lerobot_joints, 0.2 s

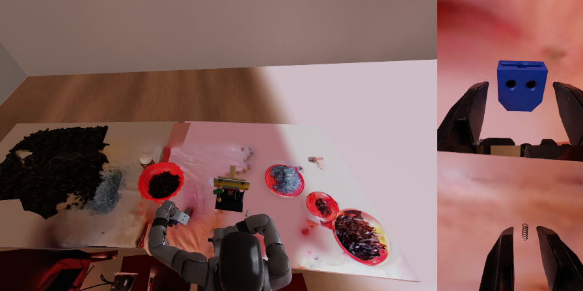R joints -82 -6 96 -4 -17 15 69, 144 61 12, -1 0 -100, -7 100 0, 20. L joints -43 66 -41 36 20 -27 -70, 263 304 14, 0 1 -100, -94 35 0, 57. Camera -116 58 1077, 65 3 -76, 6 -100 1
{"right_j1.pos": -81.7, "right_j2.pos": -5.7, "right_j3.pos": 96.1, "right_j4.pos": -3.9, "right_j5.pos": -17.0, "right_j6.pos": 15.4, "right_j7.pos": 69.2, "right_grip.pos": 25, "left_j1.pos": -42.9, "left_j2.pos": 66.3, "left_j3.pos": -41.5, "left_j4.pos": 36.1, "left_j5.pos": 20.1, "left_j6.pos": -27.3, "left_j7.pos": -70.3, "left_grip.pos": 70}

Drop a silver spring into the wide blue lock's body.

{"right_j1.pos": -81.7, "right_j2.pos": -6.0, "right_j3.pos": 96.4, "right_j4.pos": -3.8, "right_j5.pos": -17.4, "right_j6.pos": 14.8, "right_j7.pos": 69.0, "right_grip.pos": 26, "left_j1.pos": -42.5, "left_j2.pos": 66.3, "left_j3.pos": -41.5, "left_j4.pos": 35.6, "left_j5.pos": 20.2, "left_j6.pos": -26.9, "left_j7.pos": -70.0, "left_grip.pos": 71}
